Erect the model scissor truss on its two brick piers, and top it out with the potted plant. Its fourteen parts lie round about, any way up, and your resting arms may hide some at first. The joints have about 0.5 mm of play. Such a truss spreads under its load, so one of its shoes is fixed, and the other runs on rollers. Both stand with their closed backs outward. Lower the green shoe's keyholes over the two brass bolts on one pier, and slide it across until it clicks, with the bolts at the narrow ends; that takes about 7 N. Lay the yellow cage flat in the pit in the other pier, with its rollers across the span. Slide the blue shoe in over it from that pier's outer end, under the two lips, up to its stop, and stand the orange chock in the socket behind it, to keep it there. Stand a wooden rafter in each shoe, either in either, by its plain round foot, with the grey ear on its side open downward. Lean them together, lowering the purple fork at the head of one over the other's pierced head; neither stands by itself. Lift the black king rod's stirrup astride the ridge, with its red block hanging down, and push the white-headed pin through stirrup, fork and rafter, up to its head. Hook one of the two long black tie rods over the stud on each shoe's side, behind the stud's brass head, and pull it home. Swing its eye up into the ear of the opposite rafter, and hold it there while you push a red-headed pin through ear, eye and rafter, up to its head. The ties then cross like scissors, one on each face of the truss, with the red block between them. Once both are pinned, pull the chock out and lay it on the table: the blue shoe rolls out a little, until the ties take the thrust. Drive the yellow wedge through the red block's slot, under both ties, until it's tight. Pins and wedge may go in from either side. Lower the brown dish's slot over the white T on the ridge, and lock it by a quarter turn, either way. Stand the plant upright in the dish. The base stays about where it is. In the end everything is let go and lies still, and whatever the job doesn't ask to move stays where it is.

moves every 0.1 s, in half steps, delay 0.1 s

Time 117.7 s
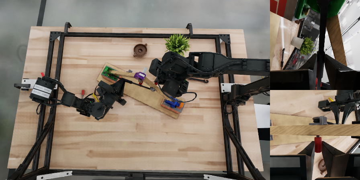C577 R525685298447585498420451536012 L490699307556500583465410524013

R497500494
hold
hold
hold
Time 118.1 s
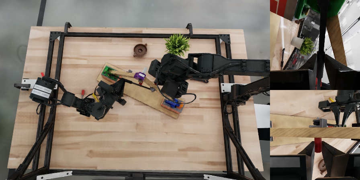C577 R525685298448585499420451535012 L490699307556500583465410524013

R498500499500500500514 L498502499500500500514
R498498499500500500511 L498502499500500500511
R502496501500500500509 L497500496498498499509
R504492502 L497502494
R512482500 L489500483
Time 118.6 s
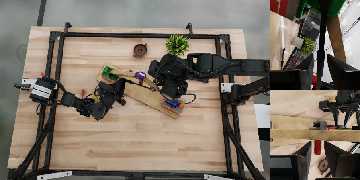C577 R525685298448585499420452535022 L490699306556501583464410525023

R518470501 L482500474
R522466501 L477502467
R522466501 L476502469
R524484506498506499500 L485500481
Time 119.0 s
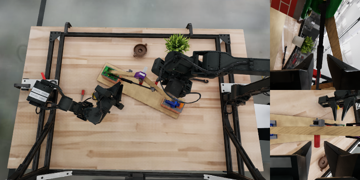C577 R529679298448585499420452536022 L486699300556500583464410525023

R525502513496512495500 L494500494
R543524526489528487500
R560536535483540481500
R581554544478556474517
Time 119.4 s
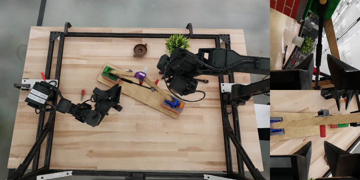C577 R537682302454589501424461552022 L485699299555500583463410524023

R591566545473566470517
R593576542474574468511
R589578537476578469500
R581584531478578470500
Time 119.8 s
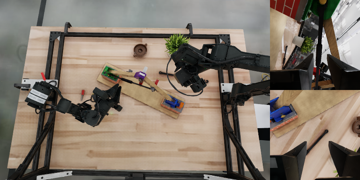C577 R556696310476597503454486587039 L485699299555500583463410524023

R576586528480578473500
R567584523486568476500
R557576522488560480500
R544562515493544485500
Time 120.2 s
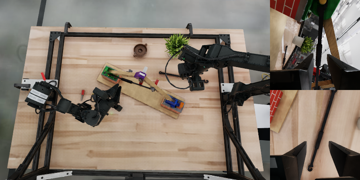C577 R570712315494600500499500600039 L485699299555500583463410524023

R537550511495534488500
R524532506498520492500
R515520506498514495500
R505508503499506497500
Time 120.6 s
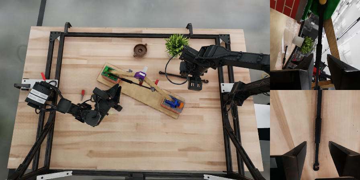C577 R575719316500600498516502599039 L485699299555500583464410524023

hold
hold
hold
R499522502
R499544502
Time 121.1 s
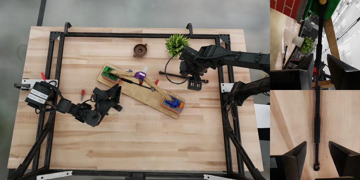C577 R576720316501600498518502598039 L485699299555500583464410524023

R502536501
R500524500
R500524500
R500522500502500501487
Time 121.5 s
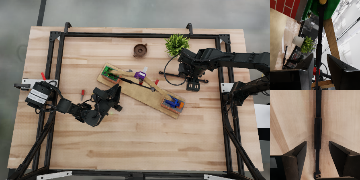C577 R576727316501600498518502598039 L485699299555500583464410524023

R499514502502500501487
R500506500500500500466
R500502500500500500473
R500500500500500500486
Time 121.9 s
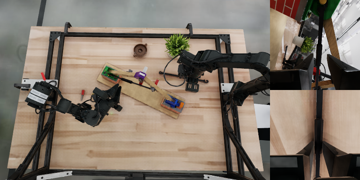C577 R576729316500600499517501598013 L485699299555500583464410524023

R502500501500500500488
R500496500500500500488
R501494498500500500488
R500472500
R502454501
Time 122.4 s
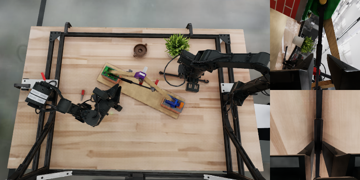C577 R575727316500600499517501598013 L485699299555500583464410524023

R499466502
R498488499
hold
hold
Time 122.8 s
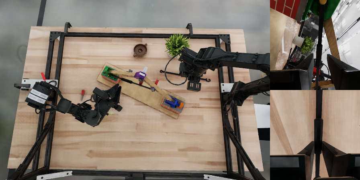C577 R576723316500600499517501599013 L485699299555500583464410524023

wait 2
R495488497497502505490 L503488495504504505500
R488476493497502510490 L506476489507506508500
R469446490492508523490 L510444485513512514500
R455424487488510534490 L514420483517516519500
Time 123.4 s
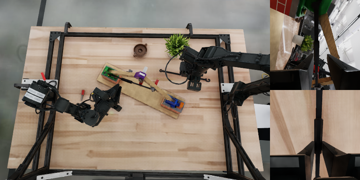C577 R573718315493600497519504598013 L486694298559500581469408522023

R436402492483516543490 L519392494527522522500
R425392500481516547490 L523374504531528519500
R418388512481514547490 L523368521542530519508
R418392521484510546490 L520372534549528518508
